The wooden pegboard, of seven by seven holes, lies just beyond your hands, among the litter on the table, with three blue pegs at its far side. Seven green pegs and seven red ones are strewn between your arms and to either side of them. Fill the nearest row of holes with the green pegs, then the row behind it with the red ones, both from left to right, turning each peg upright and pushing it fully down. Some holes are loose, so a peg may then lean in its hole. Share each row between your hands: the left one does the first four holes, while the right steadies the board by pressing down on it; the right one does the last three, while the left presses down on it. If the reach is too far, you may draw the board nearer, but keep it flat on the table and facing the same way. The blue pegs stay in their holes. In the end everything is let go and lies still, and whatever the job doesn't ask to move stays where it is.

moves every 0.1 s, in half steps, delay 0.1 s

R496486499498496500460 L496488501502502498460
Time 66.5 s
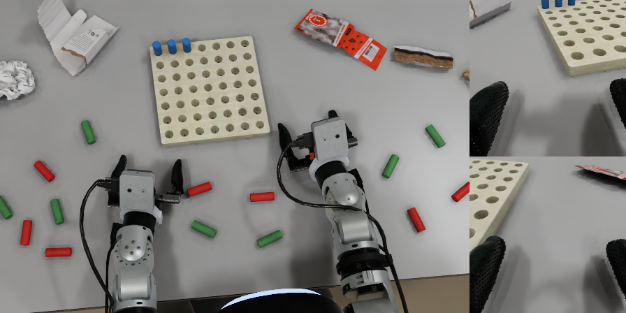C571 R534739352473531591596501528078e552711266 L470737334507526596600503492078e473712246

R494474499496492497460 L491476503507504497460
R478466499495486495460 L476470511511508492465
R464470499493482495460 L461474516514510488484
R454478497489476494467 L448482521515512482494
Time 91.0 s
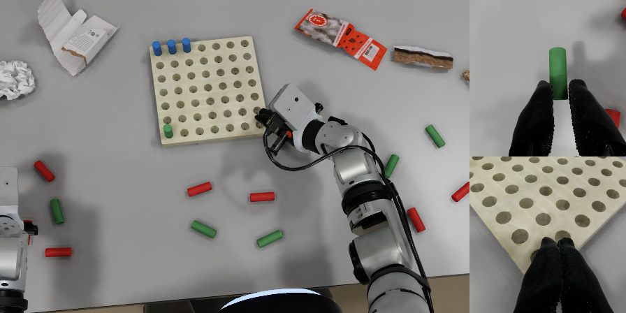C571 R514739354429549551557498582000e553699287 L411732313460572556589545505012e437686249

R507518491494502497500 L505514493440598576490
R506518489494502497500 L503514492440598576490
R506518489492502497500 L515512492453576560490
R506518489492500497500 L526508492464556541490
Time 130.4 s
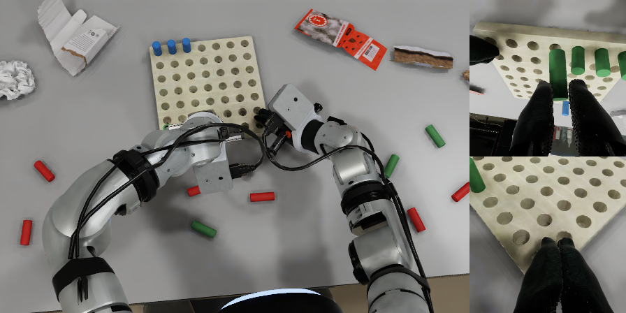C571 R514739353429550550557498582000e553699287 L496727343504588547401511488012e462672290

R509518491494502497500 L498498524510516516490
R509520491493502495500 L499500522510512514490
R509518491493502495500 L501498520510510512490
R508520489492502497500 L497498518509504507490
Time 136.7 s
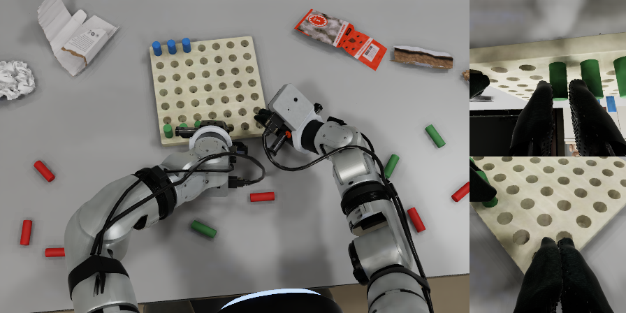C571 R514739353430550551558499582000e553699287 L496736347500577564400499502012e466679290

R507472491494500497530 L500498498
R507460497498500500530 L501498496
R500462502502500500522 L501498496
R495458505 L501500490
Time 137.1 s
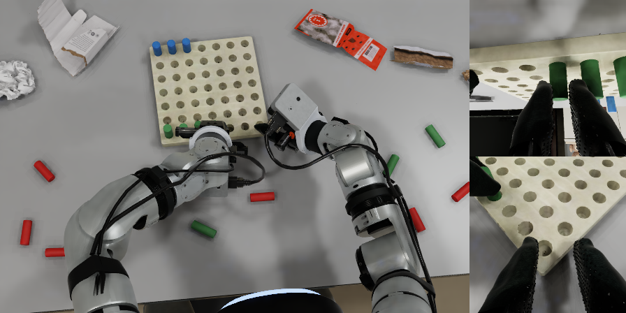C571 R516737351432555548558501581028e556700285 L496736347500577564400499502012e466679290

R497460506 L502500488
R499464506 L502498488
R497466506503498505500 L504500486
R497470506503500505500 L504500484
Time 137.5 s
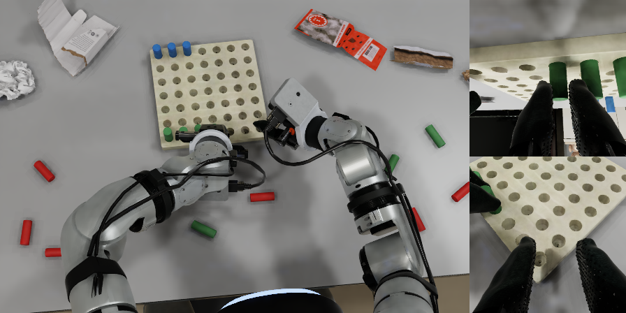C571 R516734351432555548558500581030e557700285 L496736345500577564400499501012e465679289

R499470508505500505500 L504500484
R497472508507500505500 L507498483
R499478508505500505500 L507500483
R499482508 L506500487
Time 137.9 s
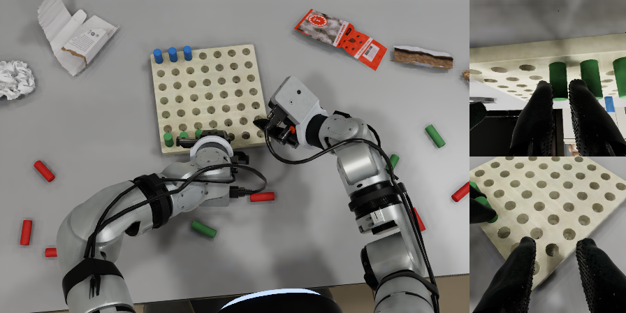C571 R516732351432555548558501581030e557700285 L497736343500577564400499501012e463680289

R499484506 L505498491
R499484508 L503498492
R499484508 L503500494
R499486506
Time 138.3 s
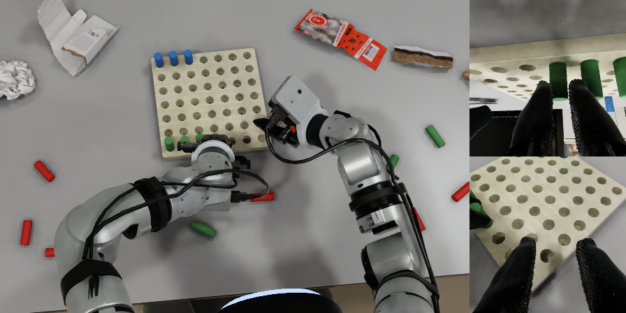C571 R516731351432555548558501581030e557700285 L497736341499577563400498501012e463680289

R497488506
R497490504
R498494502
hold
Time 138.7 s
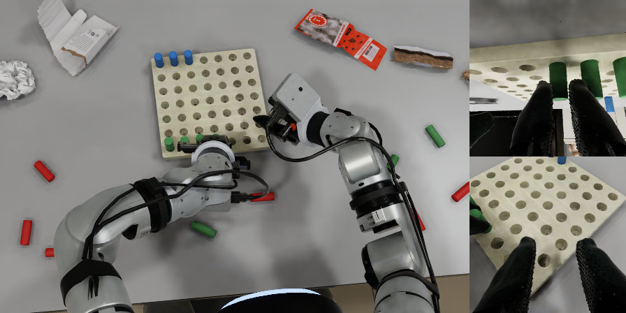C571 R515730352431553549558501581030e557700286 L497736341499577564400499501012e463680289

hold
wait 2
R515500496492502501500 L500498500500500500514
R527498492485504504500 L500498500500500500506
R551500483471510506500 L498490500
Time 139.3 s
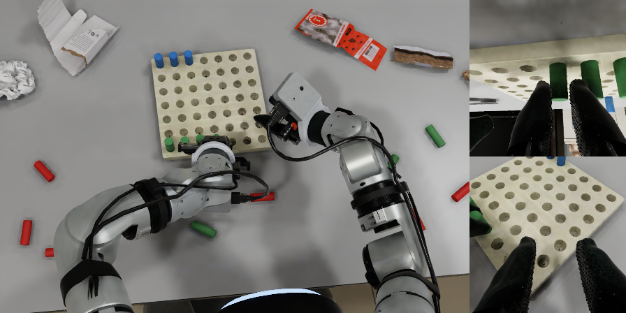C571 R517729352431554549559502581030e558699286 L497737341500578563400498501017e462680289

R562500477462514509500 L497478506
R573506468459522506500 L499464506
R575508461459528504500 L501456508
R549508469471520502500 L501466506
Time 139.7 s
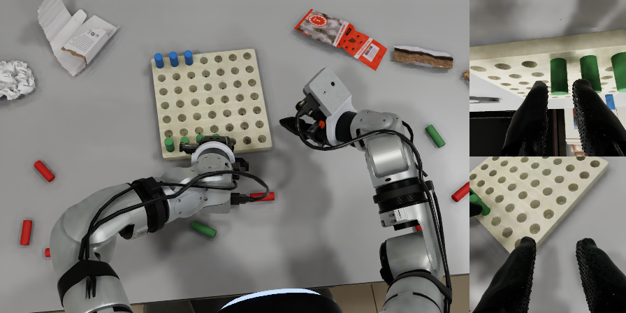C571 R528729348434560544566519573030e563698285 L497734340500578563400498502018e461679289

R551506469476524498500 L495470507503494494500
R560510466477530494500 L488468512505490491500
R551508471481524493500 L488470512505490493500
R551506469485528492500 L479478519506488487500
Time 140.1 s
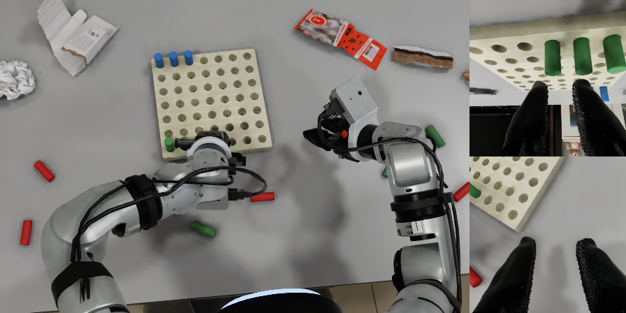C571 R537730343441568545576527559030e567698281 L496730341500577563400501500018e459677288

R562508463485534490500 L466482525509482481500
R573510456486544488500 L451486533510474471483
R569506458490546488500 L451490533511470465483
R562508461494546487500 L448492535512468461493
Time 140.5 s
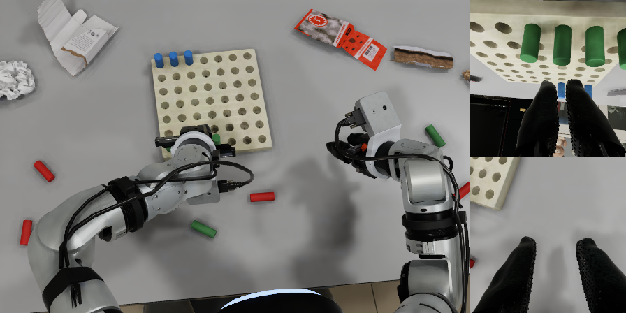C571 R547731337455574550588526541030e569701276 L490729343502576565401512489004e455678286

R562508463496548483500 L448492535512466459500
R557508468499548482500 L455492534512468459500
R541506470500546486500 L459492532510468459500
R522502473501540490500 L463492529508470459500
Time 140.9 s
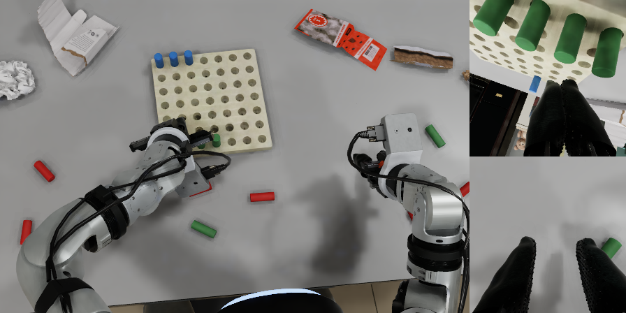C571 R558732332479577560598516513030e567705270 L482731347507572569410534473000e451681282

R524504477506542489500 L464490525506470458500
R517506482503528490500 L475488519504480470500
R519508483504528488500 L479488517504480470500
R520508485504532486500 L481492517503480468500
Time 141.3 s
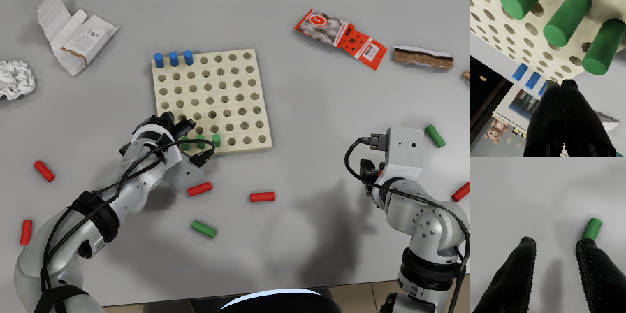C571 R561731329497576565599511492030e562709266 L478731349512569571424552462000e450684279

R514510486503526490500e490510472 L482494513502482474500
R522508489506530487500e497508467 L484492516500482470500
R512508490508532487500 L488494514499480464500
R501510490512538490500 L486496514496476457500
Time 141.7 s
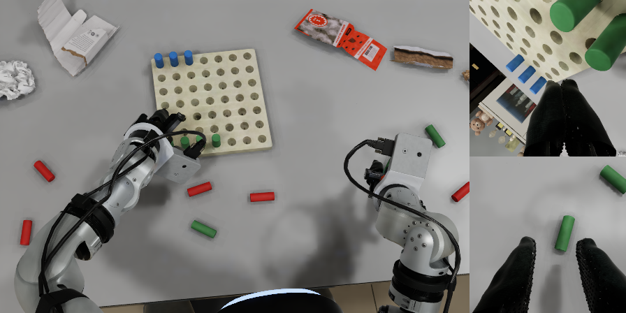C571 R564731328514572568597505475030e560711262 L476732351517567572437564455000e450685278

R513506492515542482500 L490496513497476455500
R515508492513534484500 L494496513495478455500
R511508496510526485500 L496496514493480452500
R505508495505514491500 L496494512484456433500
